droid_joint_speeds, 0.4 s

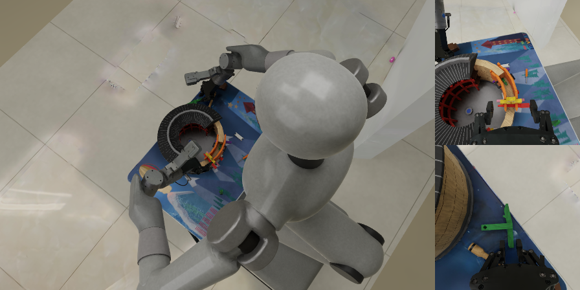R joints 33 27 -56 -42 16 13 37, 478 -186 33, 27 42 -87, 84 -54 0, 19. L joints -28 48 66 -91 -18 -1 -53, 273 53 190, -15 -78 -61, -98 18 2, 61. Camera 14 285 1431, 19 -23 -95, -78 -63 0

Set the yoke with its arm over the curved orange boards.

[0.06, -0.14, -0.02, 0.26, -0.02, -0.12, 0.00, 0.75, 0.00, 0.00, 0.00, 0.00, 0.00, 0.00, 0.00, 0.14]
